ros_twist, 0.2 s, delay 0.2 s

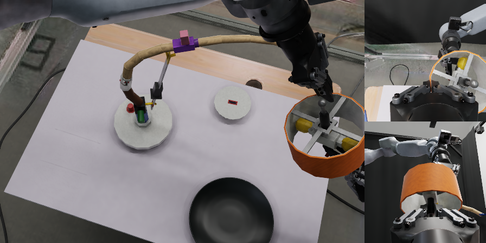R 437 -138 377, 19 92 34, 98 -19 -2, 15. L 502 -114 415, -8 -63 -77, -99 0 10, 3. Camera 156 30 983, 37 12 -92, 32 -95 0

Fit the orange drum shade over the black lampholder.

right_twist: {linear: {x: 0.000, y: 0.000, z: 0.000}, angular: {x: 0.00, y: 0.00, z: 0.00}}
right_gripper: {position: 0.000}
left_twist: {linear: {x: -0.006, y: -0.017, z: -0.029}, angular: {x: 0.03, y: 0.04, z: -0.03}}
left_gripper: {position: 0.000}
